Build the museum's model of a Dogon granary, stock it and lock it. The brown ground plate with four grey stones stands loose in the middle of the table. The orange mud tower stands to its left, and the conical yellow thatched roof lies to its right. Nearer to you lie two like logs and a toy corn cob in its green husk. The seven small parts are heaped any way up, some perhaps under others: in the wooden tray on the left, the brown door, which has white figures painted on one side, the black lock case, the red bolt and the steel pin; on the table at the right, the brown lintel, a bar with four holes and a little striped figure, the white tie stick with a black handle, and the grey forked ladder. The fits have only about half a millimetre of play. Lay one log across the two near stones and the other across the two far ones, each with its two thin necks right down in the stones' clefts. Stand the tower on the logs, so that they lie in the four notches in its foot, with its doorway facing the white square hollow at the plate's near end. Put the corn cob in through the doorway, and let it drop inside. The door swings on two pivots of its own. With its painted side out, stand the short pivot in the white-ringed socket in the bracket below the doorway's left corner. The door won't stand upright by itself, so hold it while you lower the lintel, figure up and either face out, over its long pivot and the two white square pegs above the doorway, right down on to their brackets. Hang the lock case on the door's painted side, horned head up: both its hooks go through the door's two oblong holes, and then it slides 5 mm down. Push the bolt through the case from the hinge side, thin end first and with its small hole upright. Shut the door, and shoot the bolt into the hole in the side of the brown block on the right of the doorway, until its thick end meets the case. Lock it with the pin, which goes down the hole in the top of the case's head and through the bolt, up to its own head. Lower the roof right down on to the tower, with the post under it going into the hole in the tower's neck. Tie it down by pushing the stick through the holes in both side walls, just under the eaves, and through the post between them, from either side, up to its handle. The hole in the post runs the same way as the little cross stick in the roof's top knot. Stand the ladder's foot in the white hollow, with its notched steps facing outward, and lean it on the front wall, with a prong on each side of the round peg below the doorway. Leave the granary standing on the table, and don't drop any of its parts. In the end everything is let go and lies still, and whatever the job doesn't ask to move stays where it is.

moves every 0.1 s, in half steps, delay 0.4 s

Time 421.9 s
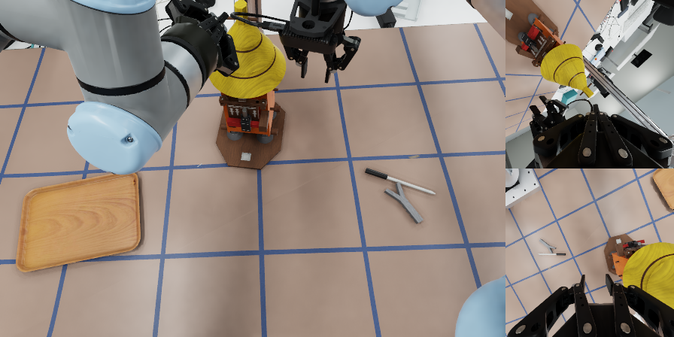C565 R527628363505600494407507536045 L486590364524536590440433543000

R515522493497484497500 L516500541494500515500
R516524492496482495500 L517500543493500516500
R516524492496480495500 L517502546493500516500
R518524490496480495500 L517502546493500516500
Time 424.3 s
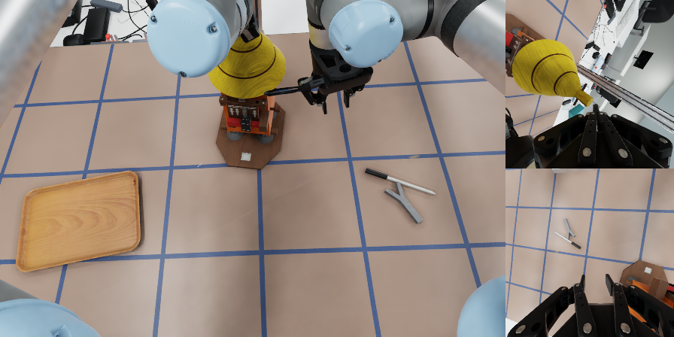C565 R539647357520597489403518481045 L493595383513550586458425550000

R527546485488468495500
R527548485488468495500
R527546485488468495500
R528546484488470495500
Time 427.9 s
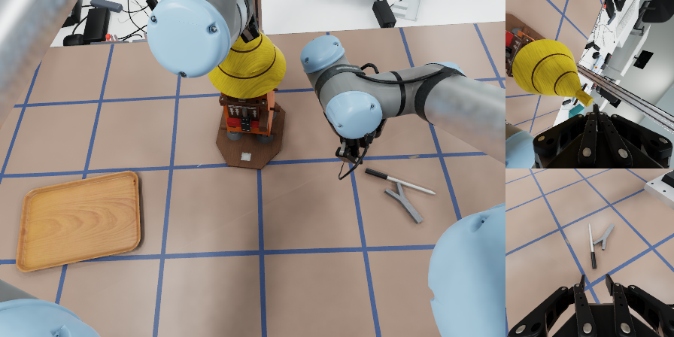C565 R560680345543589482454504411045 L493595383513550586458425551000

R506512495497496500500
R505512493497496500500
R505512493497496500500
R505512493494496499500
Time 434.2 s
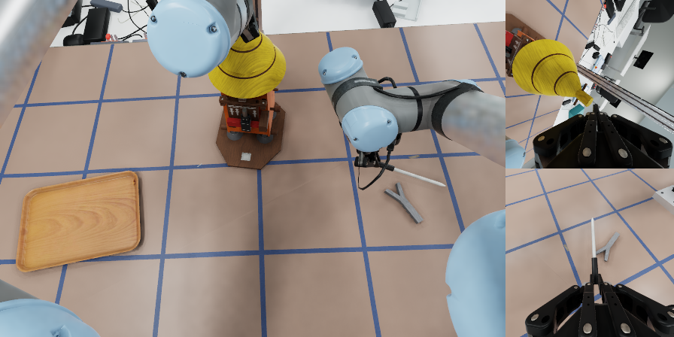C565 R568683341543588482461500408013 L493595383513550586458425551000

R491476521521554509490 L500510497
R490472522522560508490 L500510497
R488470523522562510490 L500510497
R488470523521564509490 L500510497
R488468523521564509490 L499512496
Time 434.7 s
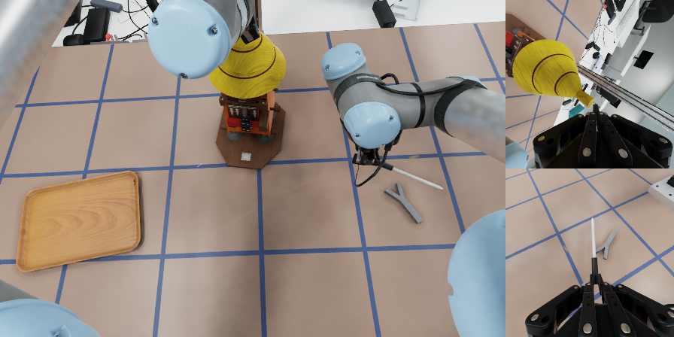C565 R568682342540590481452503412013 L493596383513550585458425551000

R488468523521566509490 L499512496
R486468524519566510490 L499510496
R486468524518566509490 L499510496
R486468524516566510490 L500510497
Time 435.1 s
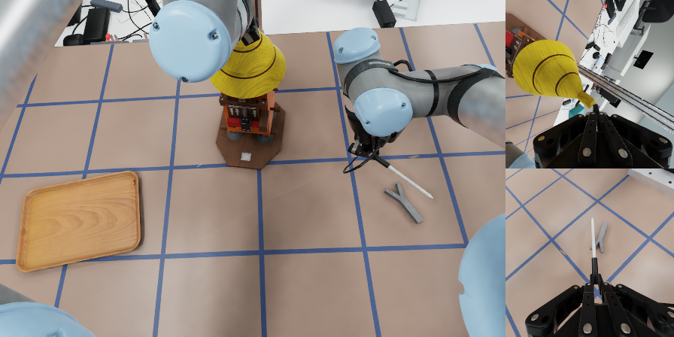C565 R566679345532593480431508428013 L493597383513550586457425550000

R486468524515566508490 L500510497
R486468524513566510490 L500510497
R486468524513566510490 L500510497
R486466524512566511490 L500510497
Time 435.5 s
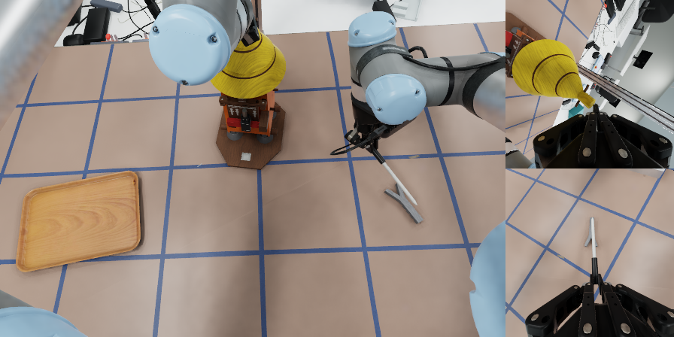C565 R565675347523595480414511450013 L493597383513549586457425550000

R486466524512568511490 L500510497
R486466524510568512490 L500510497
R486466524509568511490 L500510497
R486466524507568512490 L500510497
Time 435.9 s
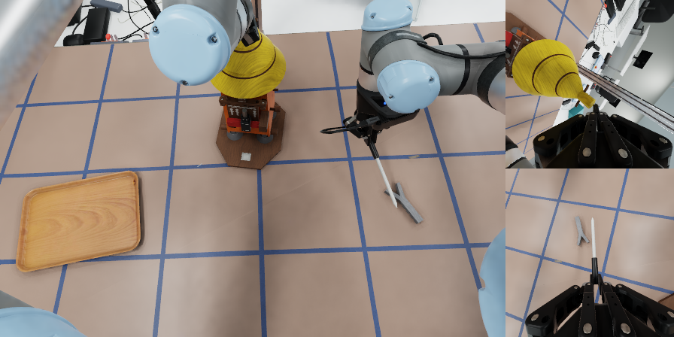C565 R563671350514597481403509476013 L493597383513549586457424550000

R488466526506568510490 L500510497
R488466526505568512490 L500510497
R488466526505566512490 L500510497
R486466524503566513490 L500510497
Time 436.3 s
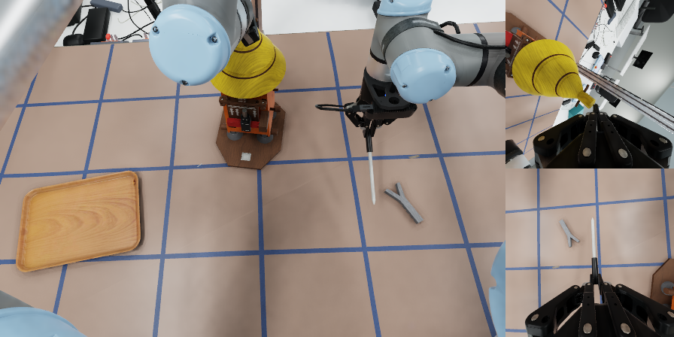C565 R561667353505598483400505504013 L493597383513549586457424550000

R485464526503566513490 L500510497
R485464526502568514490 L500510497
R485464526500568516490 L500510497
R486464527499568514490 L500510497
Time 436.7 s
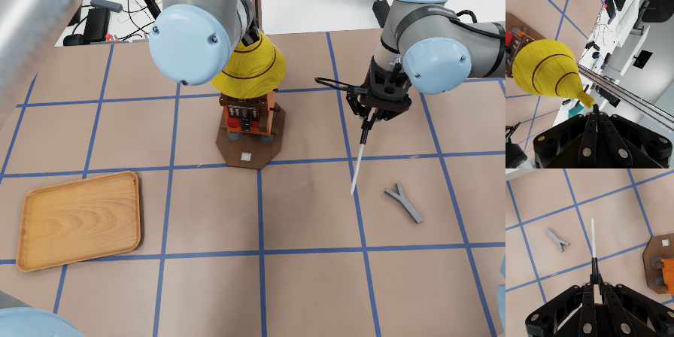C565 R560663356496599485405500532013 L493597383513549586457424550000

R486464527497566515490 L500510497
R488464526496566517490 L500510497
R488464526496566517490 L500510497
R488464526494566518490 L500510497
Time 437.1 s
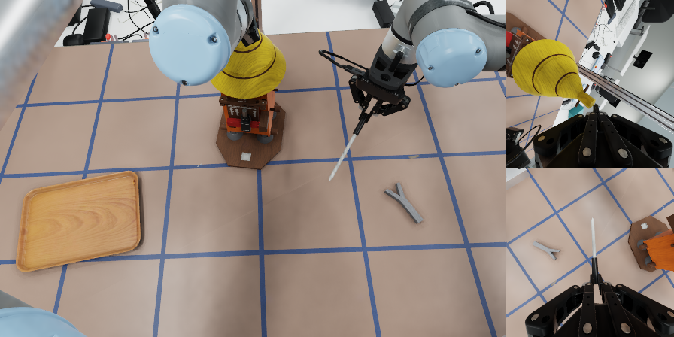C565 R558659359486598489418495557013 L493597383513549586457424550000

R486464527493566519490 L500510497
R486464527493566519490 L500510497
R486464527491564518490 L500510497
R486466527490562519490 L500510497
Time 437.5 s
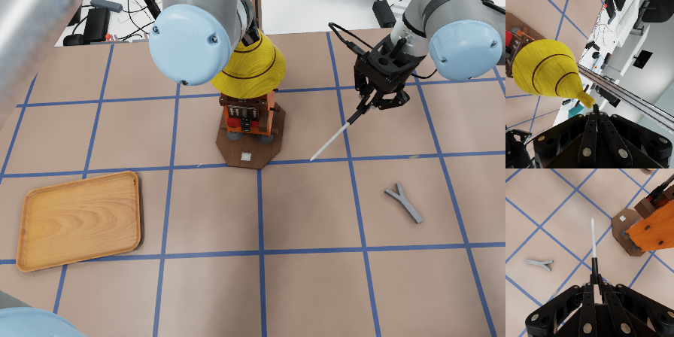C565 R556655362478597492437491577013 L493597383513549586457424550000

R490472522492550515490 L500510497
R491474521492546515490 L500510497
R493476519492542515490 L500510497
R493476519493540514490 L500510497
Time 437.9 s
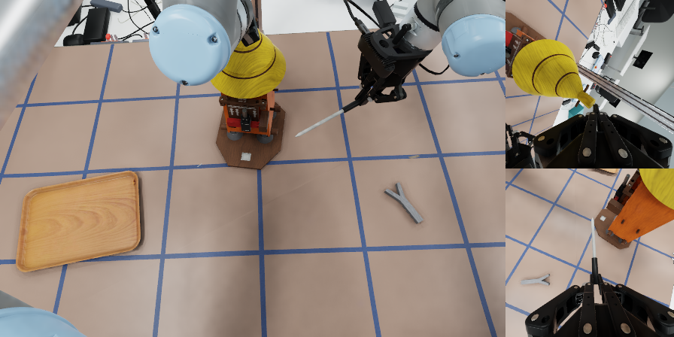C565 R554651365469595497461490591013 L493597383513549586457424550000

R494478518493540514490 L500510497
R494478518493536514490 L500510497
R494480515492534512490 L500510497
R495484512492532512490 L500510497
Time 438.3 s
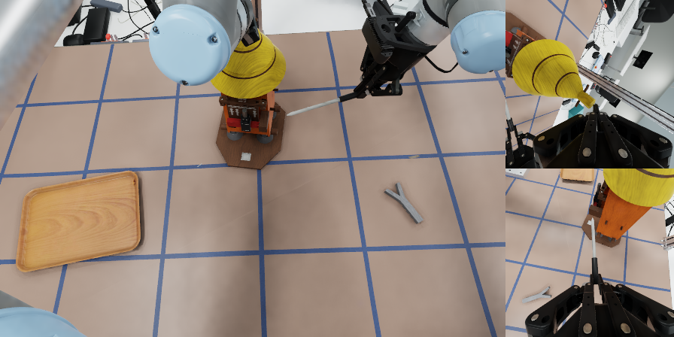C565 R553648368463593500481492598013 L493597383513549586457424550000

R495488509495524509490 L500510497
R494490508495518507490 L500510497
R492492506497514505490 L500510497
R491494505497510505490 L500510497
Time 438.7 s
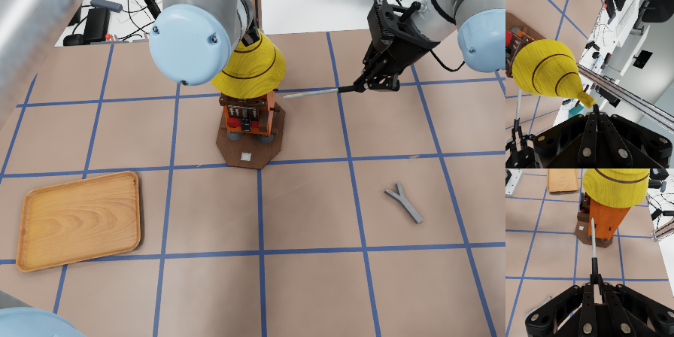C565 R552645370458591504496494600013 L493597383513549586457424550000

R491496505497510505490 L500510497
R491496505498508504490 L500510497
R491496505498508504490 L500510497
R491496505498506504490 L500510497
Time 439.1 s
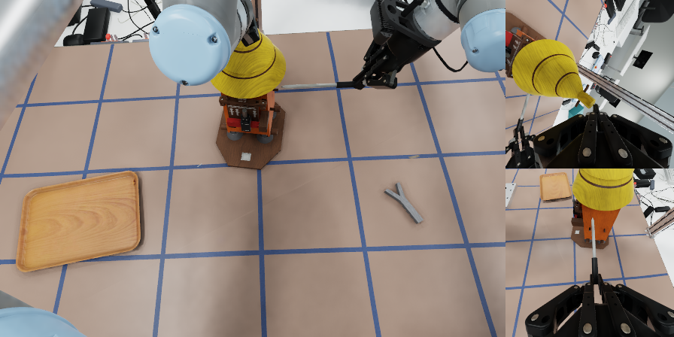C565 R551644371455589505505497600013 L493597383513549586457424550000

R491498505497506503490 L500510497
R491498505498506501490 L500510497
R491498505498506501490 L500510497
R491500505498506501490 L500510497
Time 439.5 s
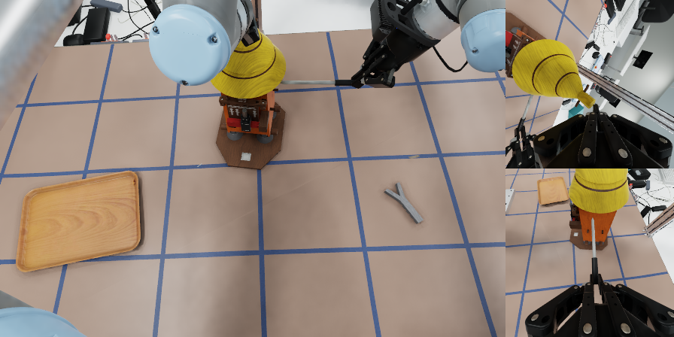C565 R550643371454589506509498600012 L493597383513549586457424550000

R493500504 L500510497
R493500504498504504490 L500510497
R493500504498504504490 L500510497
R493500504498506504490 L500510497
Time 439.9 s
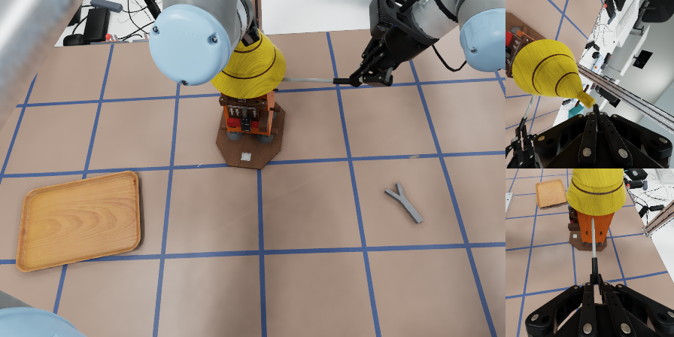C565 R549643372454588507511499599012 L493597383513549586457424550000

R493500504497506503490 L500510497
R494500505 L500510497
R495502504 L500510497
R497502503 L500510497
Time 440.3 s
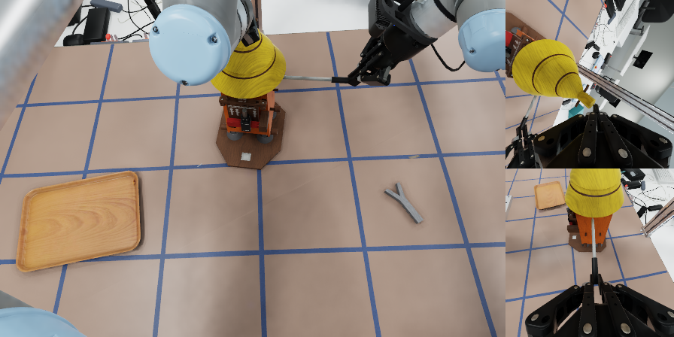C565 R548642372453588507513499599012 L493597383513549586457424550000

L500510497
L500510497
L500510497
L500510497
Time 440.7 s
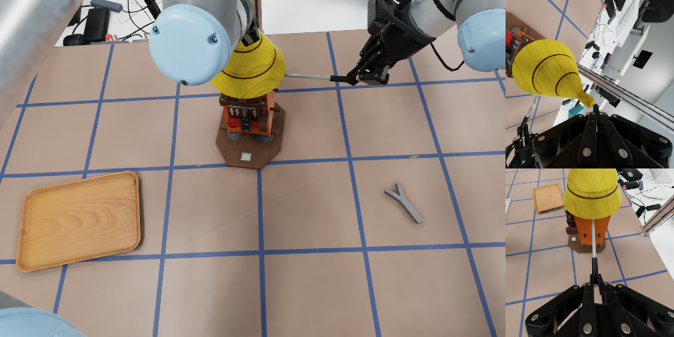C565 R548642373452588507515500599012 L493597383513549586457424550000

L500510497
L500510497
L500512497
L500514497
L500512497
L500512497
L500512497
L500512497
L500512497
L500512497
L500512497
L500512497
R500498500 L500512497
R497496500 L500512497
R497494500501498502490 L500512497
R497494500 L500512497
R497494500 L500512497
R497494500 L500512497
R496494501 L500512497
R494496502 L500512497
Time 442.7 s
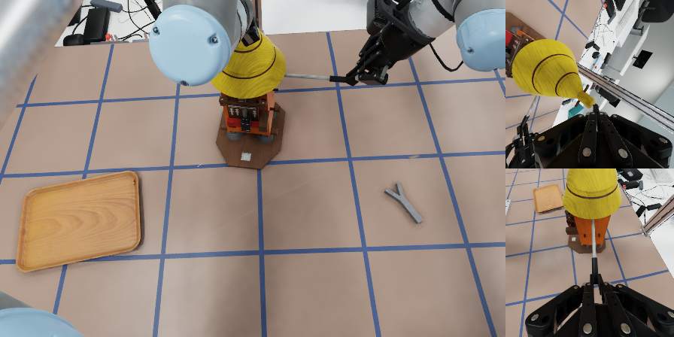C565 R547642373452588507515501599013 L493597383513549586457424550000

R494498502 L500512497
R491498502 L500512497
R491500502 L500512497
R491500502 L500512497
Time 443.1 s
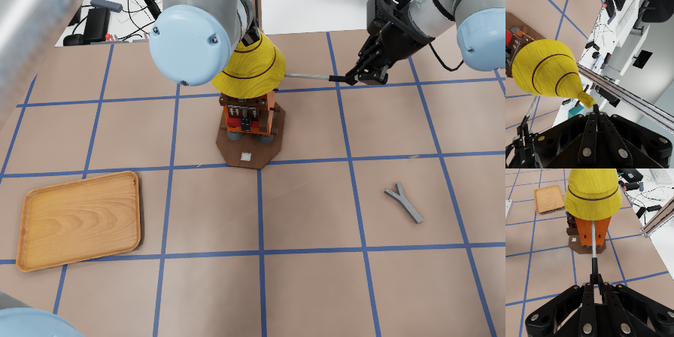C565 R547642373452587507515500599013 L493597383513549586457424550000

R491500502 L500512497
R491502502 L500512497
R491502502 L500512497
R491504502 L500512497
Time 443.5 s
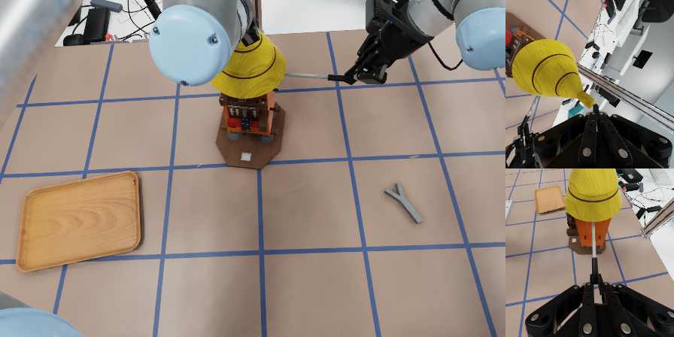C565 R546641373452587507514500599013 L493597383513549586457424550000

R491504502 L500512497
R491504502 L500512497
R491504502 L500512497
R491504502 L500512497
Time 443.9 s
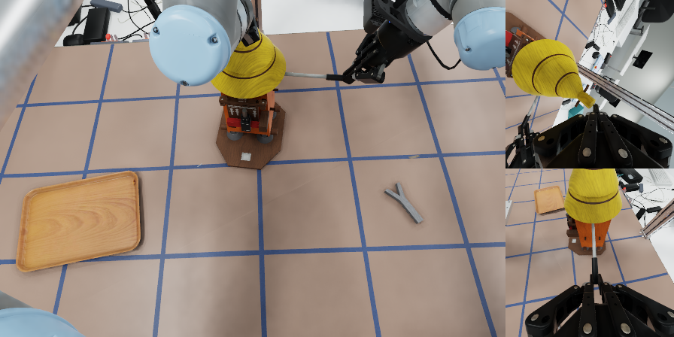C565 R545641373452587507514500599013 L493597383513549586457424550000

R493504504 L500512497
R493504504 L500512497
R491504502 L500512497
R491504502 L500512497
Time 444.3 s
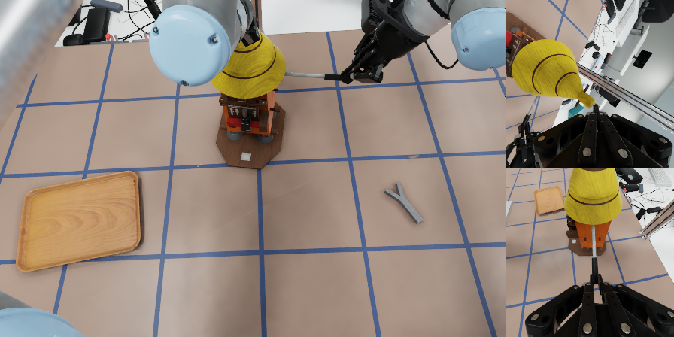C565 R544641373452587507514500599013 L493597383513549586457424550000

R491504502 L500512497
R491504502 L500512497
R491504502 L500512497
R491504502 L500512497
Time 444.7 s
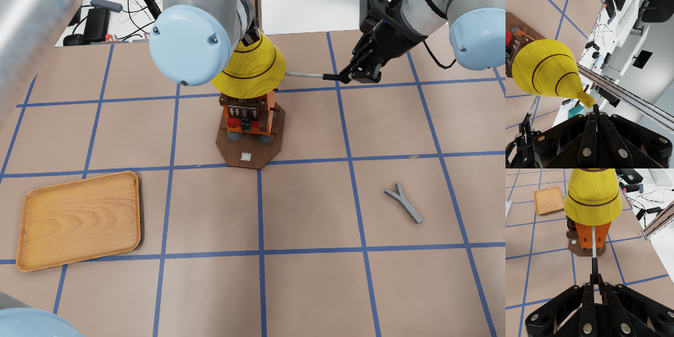C565 R544641373452587507515500599013 L493597383513549586457424550000

R491504502 L500512497
R491504502 L500512497
R491504502 L500512497
R491504502 L500512497
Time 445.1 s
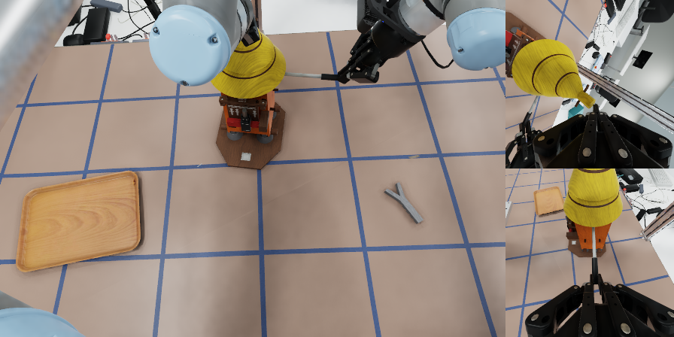C565 R543641373452587507515500599013 L493597383513549586457424550000

R491504502 L500512497
R491504502 L500512497
R491504502 L500512497
R491504502 L500512497
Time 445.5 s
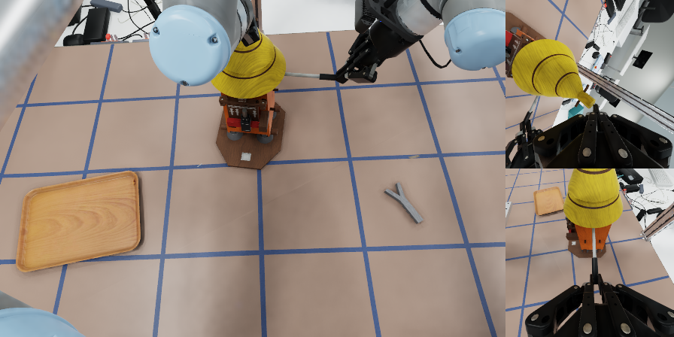C565 R542641373452587507515500599013 L493597383513549586457424550000

R493504504 L500512497
R493504504 L500512497
R493504504 L500512497
R491504502 L500512497
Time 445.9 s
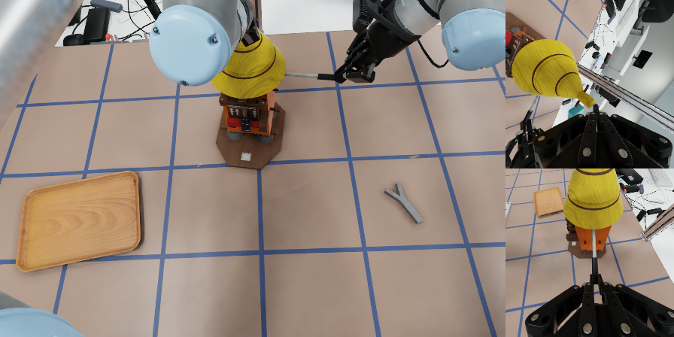C565 R541641373452587507515500599013 L493597383513549586457424550000

R491504502 L500512497
R491504502 L500512497
R491504502 L500512497
R491504502 L500512497
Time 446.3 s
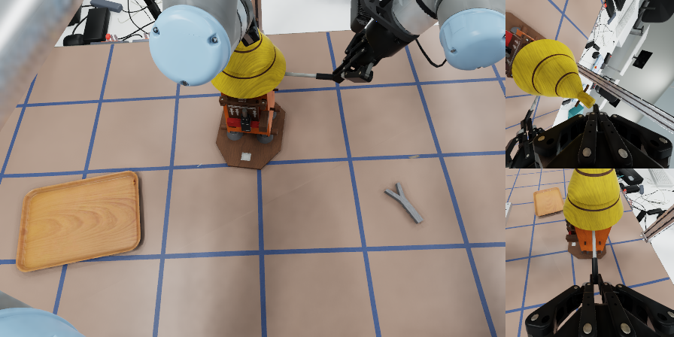C565 R540641374451587507514500599013 L493597383513549586457424550000

R491504502 L500512497
R491504502 L500512497
R491504502 L500512497
R491504502 L500512497
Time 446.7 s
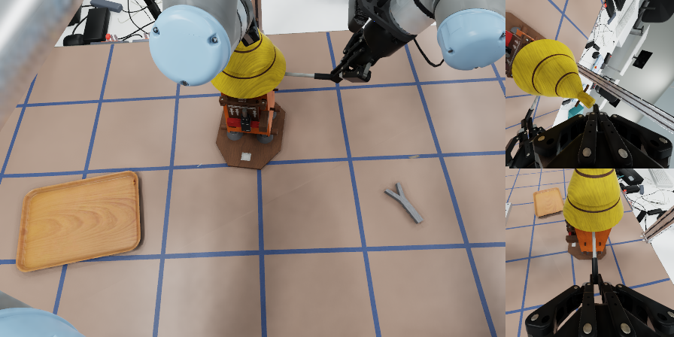C565 R539641374452587507514500599013 L493597383513549586457424550000

R491504502 L500512497
R493504504 L500512497
R493504504 L500512497
R491504502 L500512497
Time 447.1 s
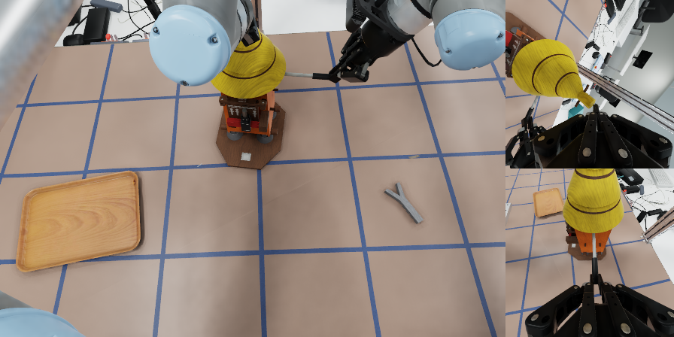C565 R538641374452587507515500599013 L493597383513549586457424550000

R494504502 L500512497
R491504502 L500512497
R491504502 L500512497
R491504502 L500512497
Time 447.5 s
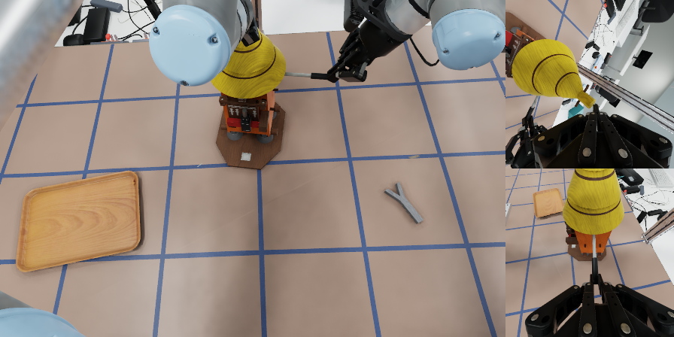C565 R537641374452587507514500599013 L493597383513549586457424550000

R491504502 L500512497
R491504502 L500512497
R491504502 L500512497
R491504502 L500512497
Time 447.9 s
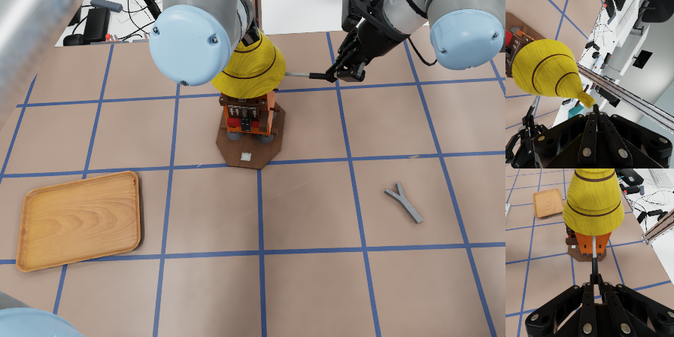C565 R536641374452587507514500599013 L493597383513549586457424550000

R493504504 L500512497
R493504504 L500512497
R493504504 L500512497
R491504502 L500512497
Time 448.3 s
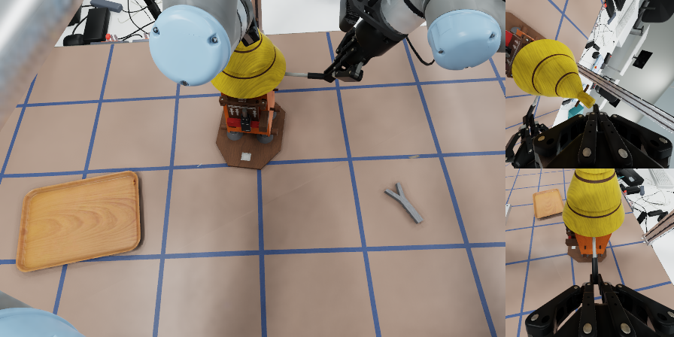C565 R535641374452587507515500599013 L493597383513549586457424550000

R491504502 L500512497
R491504502 L500512497
R491504502 L500512497
R491504502 L500512497
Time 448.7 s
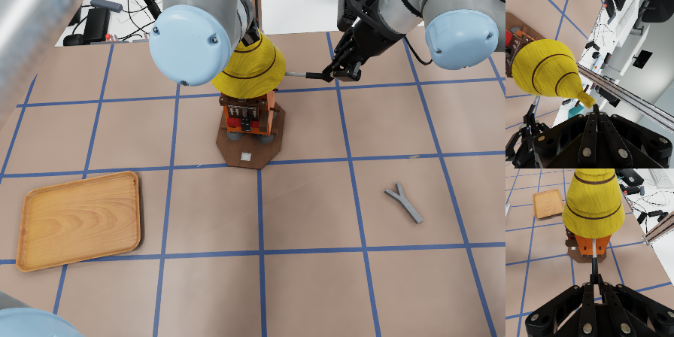C565 R534641375452587507514500599013 L493597383513549586457424550000

R491504502 L500512497
R491504502 L500512497
R491504502 L500512497
R491504502 L500512497
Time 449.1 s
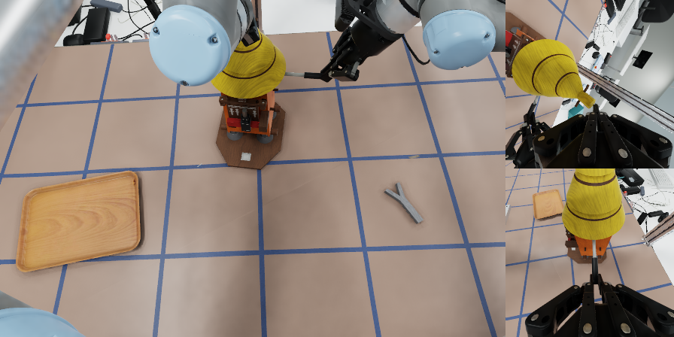C565 R533641375452587507514500599013 L493597383513549586457424550000

R491504502 L500512497
R493504504 L500512497
R491506502 L500512497
R491506502 L500512497
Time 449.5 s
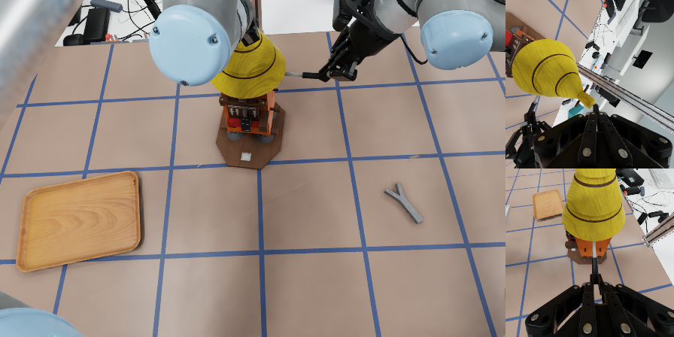C565 R532641375452587507515500599013 L493597383513549586457424550000

R491506502 L500512497
R491504502 L500512497
R491504502 L500512497
R490504503 L500512497
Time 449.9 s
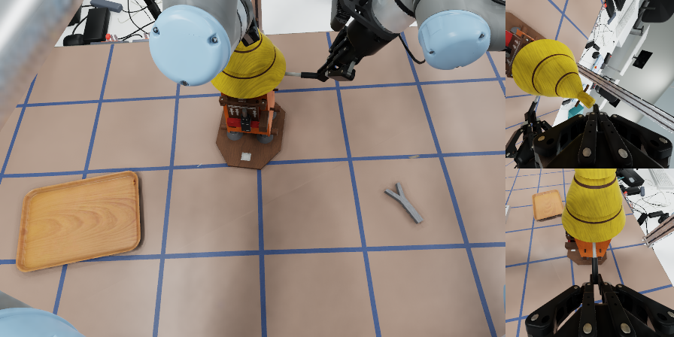C565 R532641375452587507515500599013 L493597383513549586457424550000

R490504503 L500512497
R490504503 L500512497
R488504502 L500512497
R488502502 L500512497
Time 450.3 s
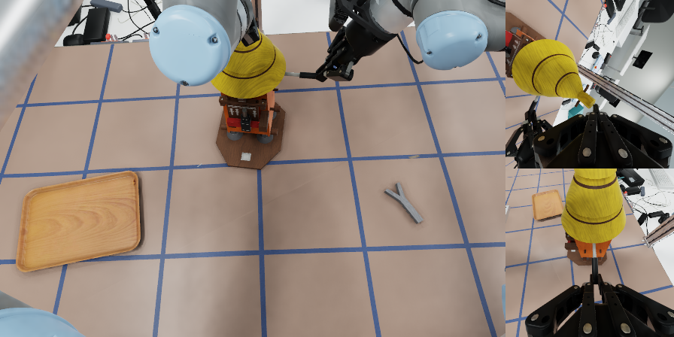C565 R531641375452587507515500599013 L493597383513549586457424549000

R491502502 L500512497
R491502502 L500512497
R491502502 L500512497
R488502502 L500512497
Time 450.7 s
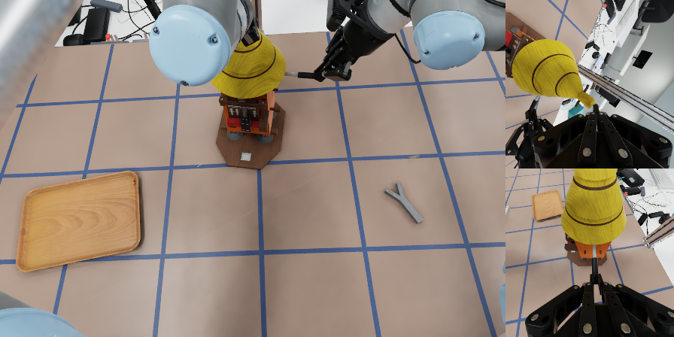C565 R530641375452587507515500599013 L493597383513549586457424549000

R488502502 L500512497
R487502503 L500512497
R487502503 L500512497
R487502503 L500512497
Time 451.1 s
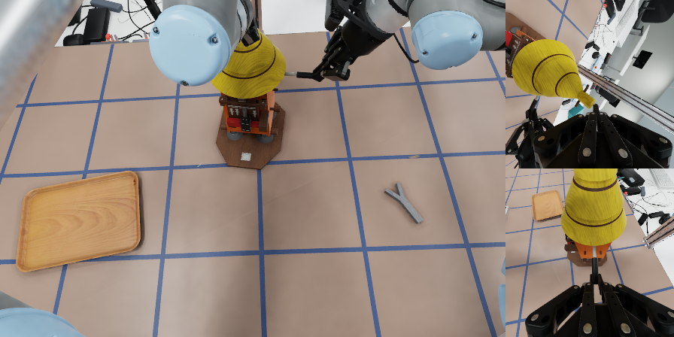C565 R529641375452587507515500599013 L493597383513549586457424549000

R488502502 L500512497
R488502502 L500514497
R488502502 L500512497
R488502502 L500512497
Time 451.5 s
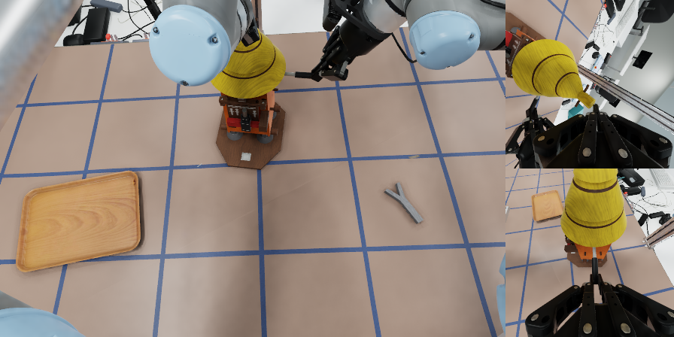C565 R528641375452587507515500599013 L493597383513549586457424549000

R487502503 L500512497
R487502503 L500512497
R487502503 L500512497
R487502503 L500514497
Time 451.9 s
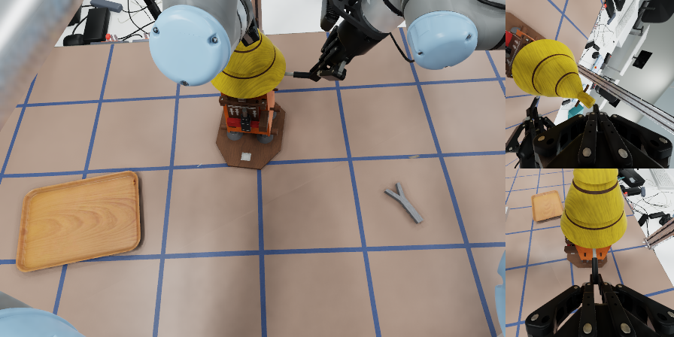C565 R527641376452587507515500599013 L493597383513549586457424549000

R490502503 L500514497
R490502503 L500512497
R490502503 L500512497
R488502502 L500512497
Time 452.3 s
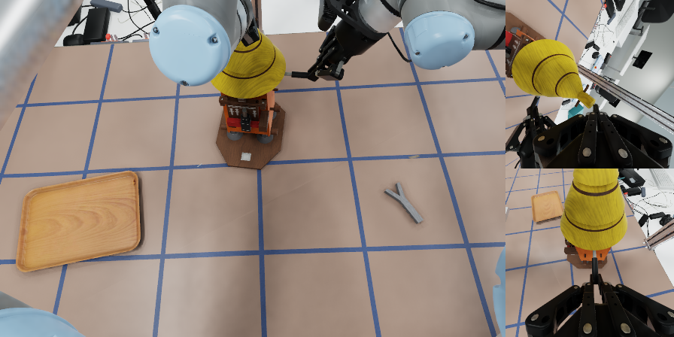C565 R526641376452587507515500599013 L493597383513549586457424549000

R488502502 L500512497
R488502502 L500514497
R488502502 L500512497
R488502502 L500514497
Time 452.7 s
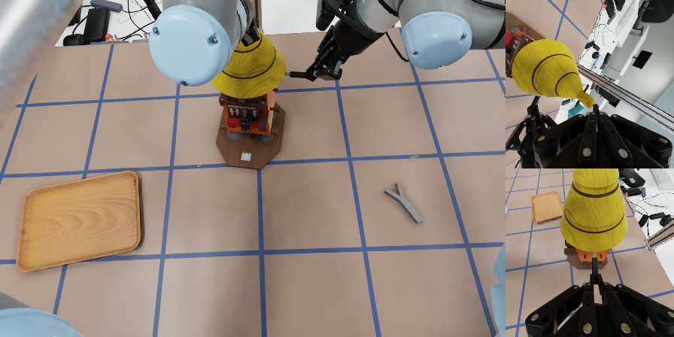C565 R526641376452587507515500599013 L493597383513549586457424549000

R488502502 L500512497
R488502502 L500512497
R488502502 L500512497
R487502503 L500512497
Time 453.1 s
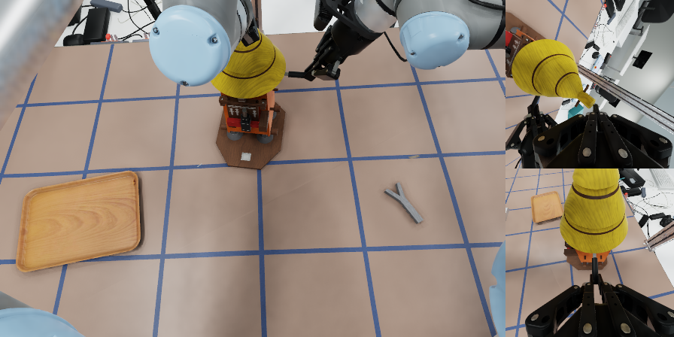C565 R525641376452587507515500599013 L493597383513549586457424549000

R487502503 L500512497
R487502503 L500514497
R487502503 L500514497
R488502502 L500514497
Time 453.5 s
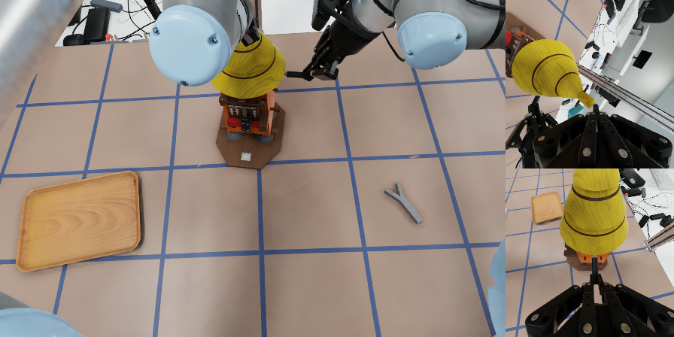C565 R524641376452587507515500599013 L493597383513549586457424549000

R490502503 L500512497
R490502503 L500512497
R490502503 L500512497
R490502503 L500512497
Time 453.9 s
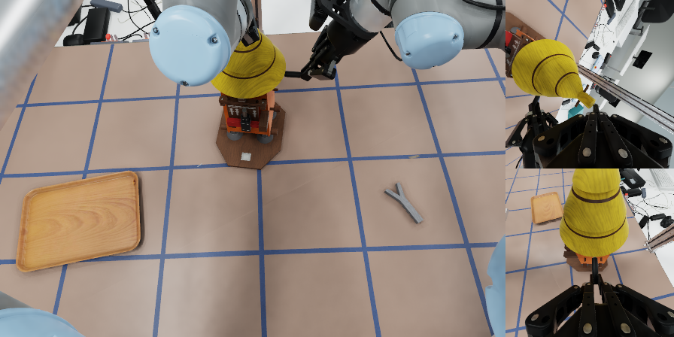C565 R523641376452587507515500599013 L493597383513549586457424549000

R490502503 L500512497
R488502502 L500512497
R488502502 L500514497
R488502502 L500514497
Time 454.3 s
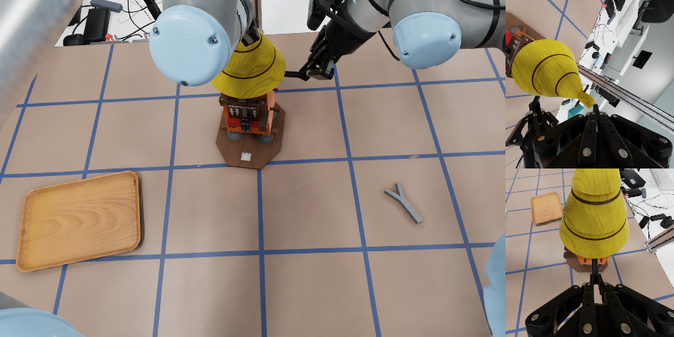C565 R522641376452587507515500599013 L493597383513549586457424549000

R488502502 L500514497
R488502502 L500512497
R488502502 L500512497
R488502502 L500512497
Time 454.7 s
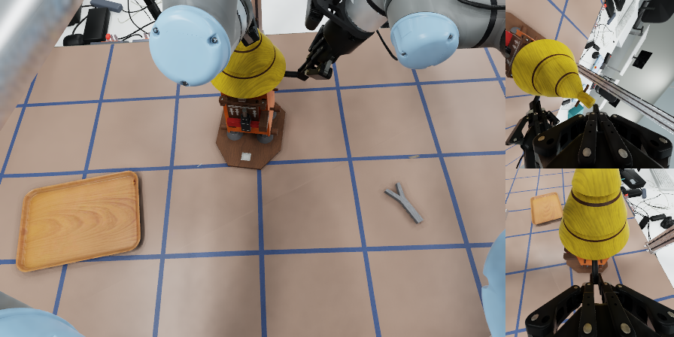C565 R521641377452587507515500599013 L493597383513549586457424549000

R488502502 L500512497
R487502503 L500512497
R487502503 L500512497
R487502503 L500514497
